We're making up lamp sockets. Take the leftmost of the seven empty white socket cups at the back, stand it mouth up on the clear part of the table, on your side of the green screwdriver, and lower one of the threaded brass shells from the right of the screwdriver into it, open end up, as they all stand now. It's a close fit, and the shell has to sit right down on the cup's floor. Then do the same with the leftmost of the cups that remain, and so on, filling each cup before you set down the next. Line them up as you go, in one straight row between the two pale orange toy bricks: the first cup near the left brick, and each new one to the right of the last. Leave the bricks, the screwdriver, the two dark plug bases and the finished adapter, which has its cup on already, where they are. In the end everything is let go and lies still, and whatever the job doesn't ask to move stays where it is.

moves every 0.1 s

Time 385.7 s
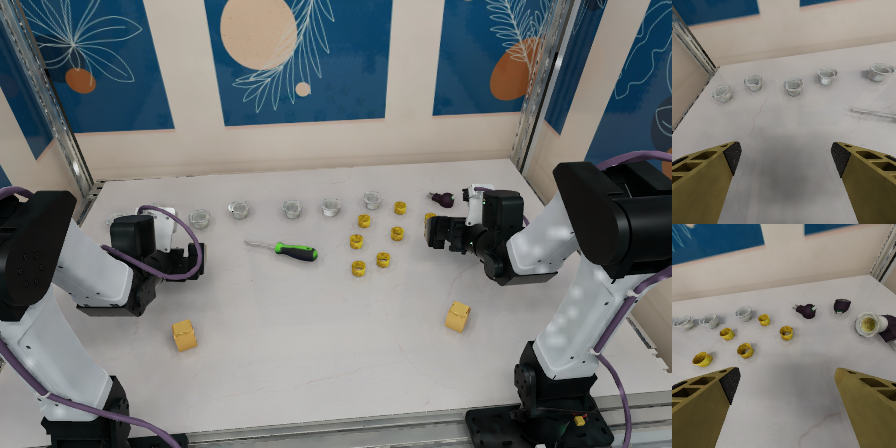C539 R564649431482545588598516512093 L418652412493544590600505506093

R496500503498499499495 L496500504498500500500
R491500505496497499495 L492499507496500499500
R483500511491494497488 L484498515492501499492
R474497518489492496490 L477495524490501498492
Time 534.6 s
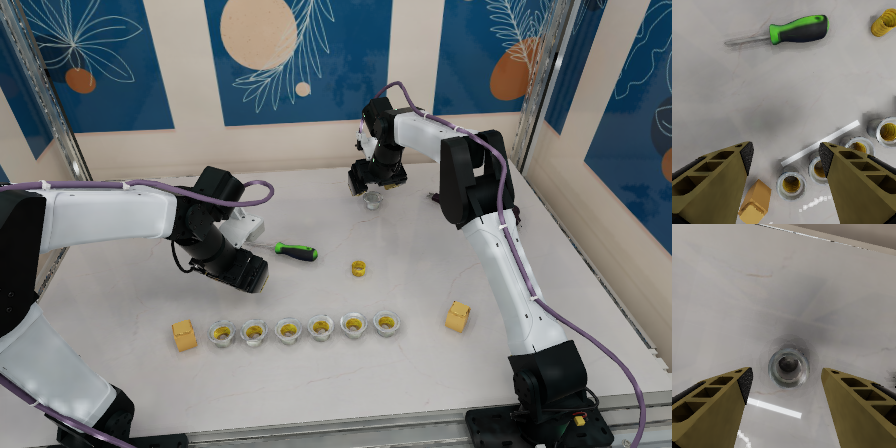C539 R524658474484591538594503533067 L455650390519590539592497462068

R499499503
R499498503
R499498503
R499498502
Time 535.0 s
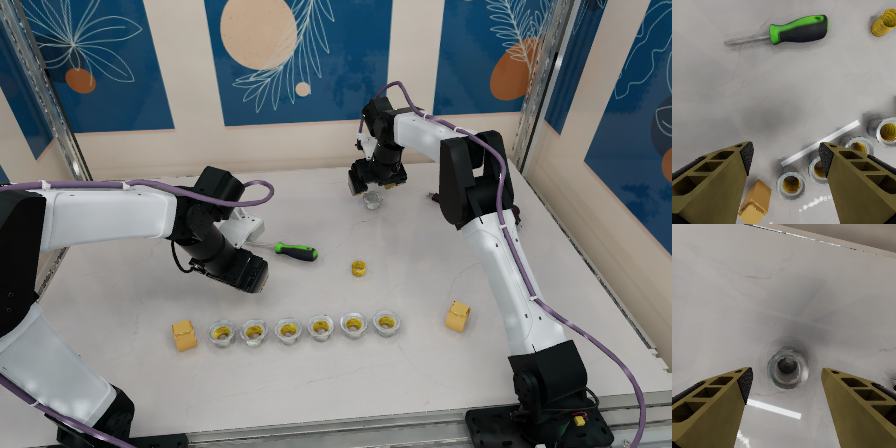C539 R524658474485591538594502533067 L455650390519590539592497462068

hold
hold
R499506500
R499511499499500500500
R500516498498500499500
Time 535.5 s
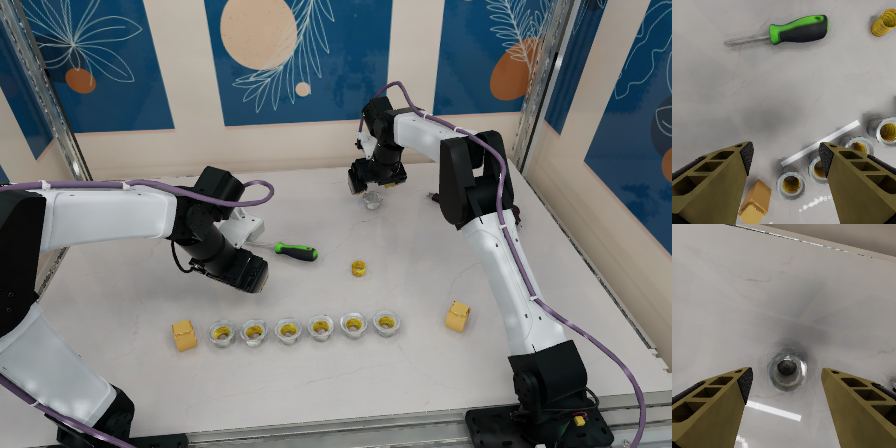C539 R524658475485591539594502533067 L455650390519590539592497462068

R501517496497500499500
R501518496497500499500
R500516496497500499500
R501515496497500499500
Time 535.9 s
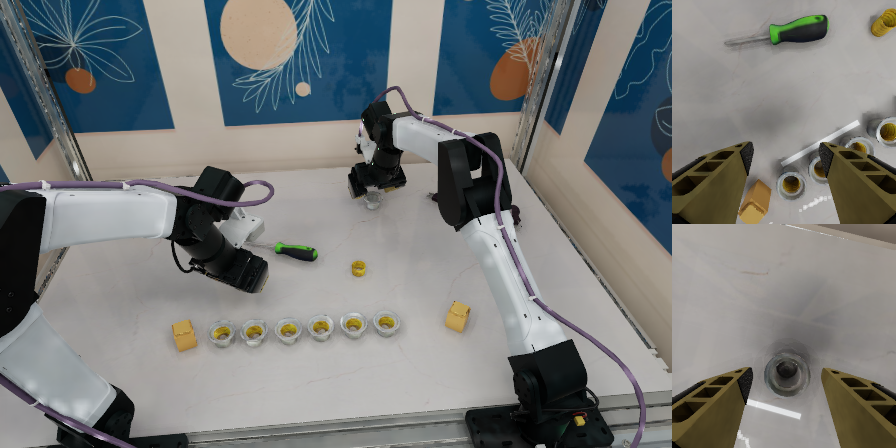C539 R524661474485591538594502533067 L455650390519590539592497462068

R501516495497500499500
R501515495497499499500
R501513496497499499500
R501513496
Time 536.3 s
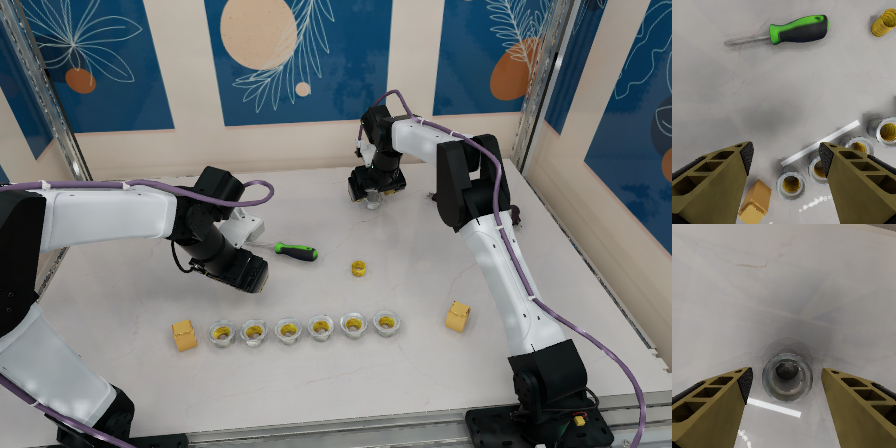C539 R525664474486592536594502533067 L455650390519590539592497462068

R500511496
R500507497
R500503497
R500502497
R500502497
R500502497
R500502497
R500502498
R500502498
R500502498
R500502498
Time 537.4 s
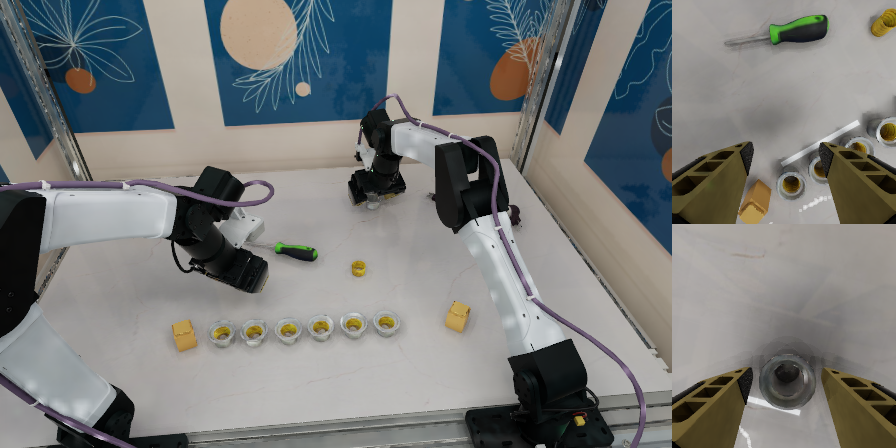C539 R525666474486593535594501533067 L455650390519590539592497462068

R500502498
R500501498
hold
hold
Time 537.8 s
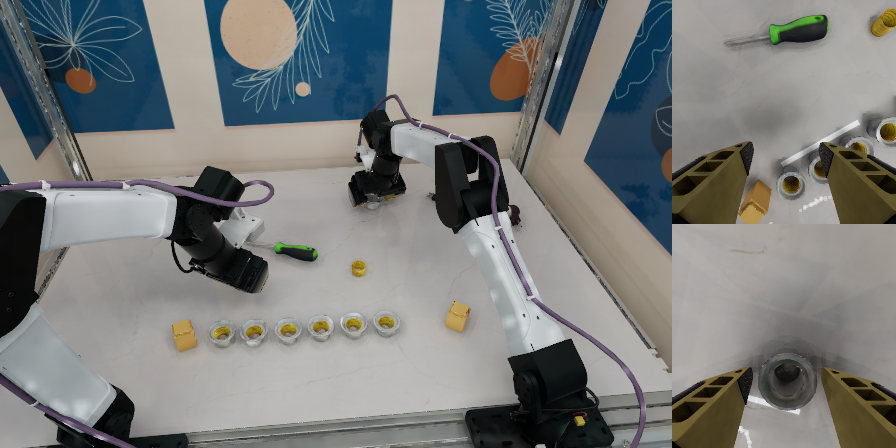C539 R525666473486593535594501533067 L455650390519590539592497462068

hold
hold
R500499500500501500476
R500499500500501500476
R500499500500501500487
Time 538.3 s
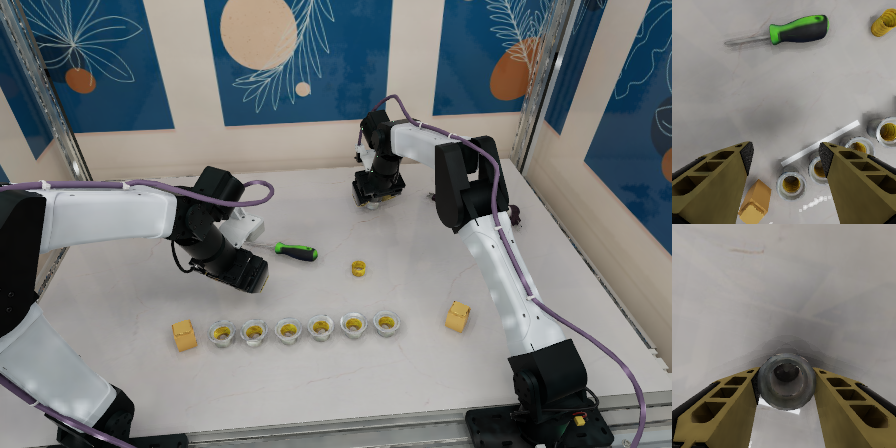C539 R525666473486593535594501533047 L455650390519590539592497462068

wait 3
R499494500501500501506
R499488501502500501500
R499475503504500502500
R498462504507500503500
R498449502508496503500
R498436500508493502500
R499430491509488502500
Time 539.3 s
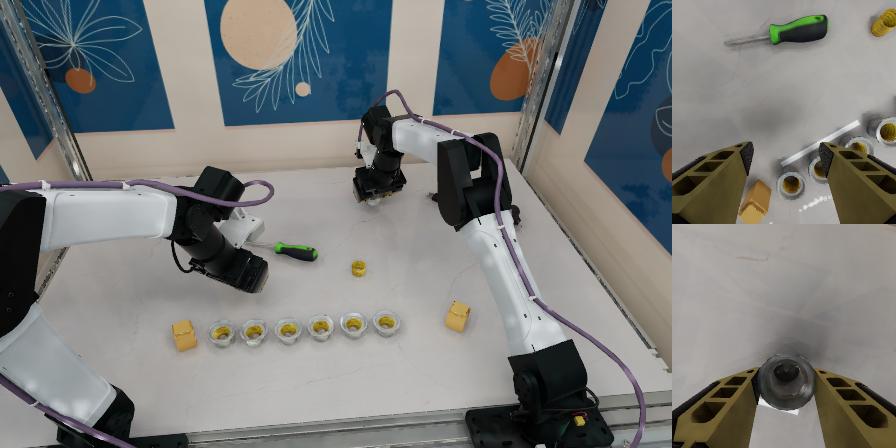C539 R525662473486592536593500536047 L455650390519590539592497462068

R501431479507484502500
R503440467506481502500
R503451463506480502500
R502465462506479502500
